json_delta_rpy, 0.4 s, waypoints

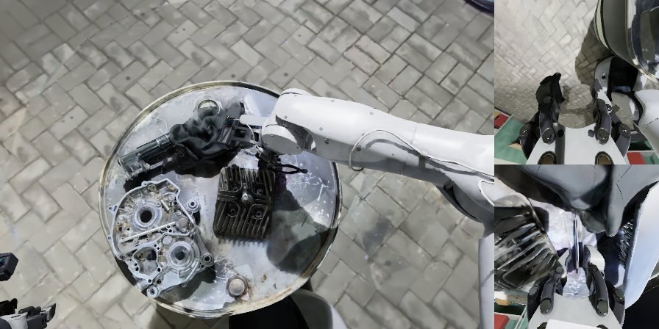R 506 -126 7, 11 13 -99, 77 -64 0, 22. L 319 396 133, 18 9 -98, -16 -98 -12, 53. Camera 277 -7 765, 28 -9 -96, -32 -95 -1

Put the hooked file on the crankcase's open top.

{"right": {"position": {"x": 0.3, "y": 0.0, "z": -1.7}, "rotation": {"roll": -0.1, "pitch": 0.1, "yaw": 0.0}, "grip": 0.00}, "left": {"rotation": {"roll": 0.0, "pitch": -0.1, "yaw": 0.0}}}
